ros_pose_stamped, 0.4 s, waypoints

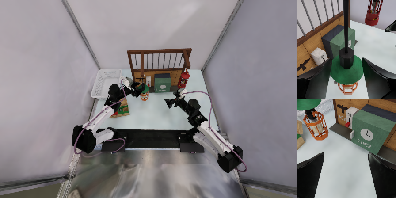R 253 -133 254, 78 62 -6, 62 -78 -1, 84. L 305 84 312, 57 -82 4, -82 -58 -2, 60. Camera -180 7 961, 50 2 -86, 1 -100 -2
right_pose: {position: {x: 0.2527, y: -0.1332, z: 0.2539}, orientation: {x: -0.688, y: -0.237, z: -0.646, w: 0.229}}
right_gripper: {position: 0.0838}
left_pose: {position: {x: 0.3048, y: 0.0838, z: 0.3120}, orientation: {x: 0.611, y: -0.326, z: 0.644, w: 0.326}}
left_gripper: {position: 0.0600}

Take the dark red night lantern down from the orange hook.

right_pose: {position: {x: 0.2533, y: -0.1832, z: 0.2839}, orientation: {x: -0.703, y: -0.271, z: -0.613, w: 0.238}}
right_gripper: {position: 0.0845}
left_pose: {position: {x: 0.2865, y: 0.1116, z: 0.2980}, orientation: {x: 0.623, y: -0.328, z: 0.630, w: 0.327}}
left_gripper: {position: 0.0604}
